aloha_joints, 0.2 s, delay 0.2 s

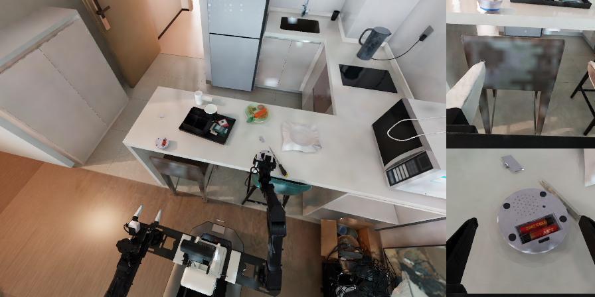R joints 17 134 -95 -16 -12 6, 596 -183 75, 93 6 -35, 7 -100 0, 101. L joints 2 1 1 1 2 -3, 119 345 59, 100 6 2, 6 -100 5, 101. Camera 26 -81 1023, 51 14 -85, 28 -96 0
[0.036, 0.016, 0.024, 0.012, 0.039, -0.048, 1.00, 0.298, 2.345, -1.665, -0.273, -0.217, 0.099, 1.00]

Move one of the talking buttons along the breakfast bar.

[0.036, 0.016, 0.024, 0.012, 0.039, -0.048, 1.00, 0.285, 2.386, -1.650, -0.343, -0.213, 0.096, 1.00]
